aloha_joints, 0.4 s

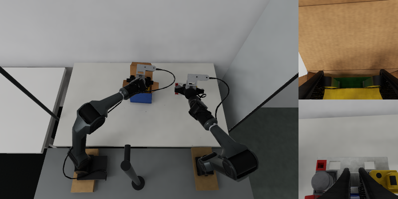R joints 21 73 -46 -46 27 57, 369 -218 202, 77 -3 -64, -4 -100 0, 14. L joints -47 114 -95 41 50 -61, 436 37 154, 65 2 -76, -5 -100 -7, 68. Camera -160 -27 1014, 48 1 -88, 3 -100 0
[-0.815, 1.995, -1.658, 0.713, 0.868, -1.059, 0.72, 0.372, 1.278, -0.797, -0.805, 0.477, 0.995, 0.15]

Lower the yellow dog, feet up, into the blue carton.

[-0.804, 2.014, -1.563, 0.793, 0.725, -1.199, 0.54, 0.372, 1.278, -0.797, -0.805, 0.477, 0.995, 0.00]
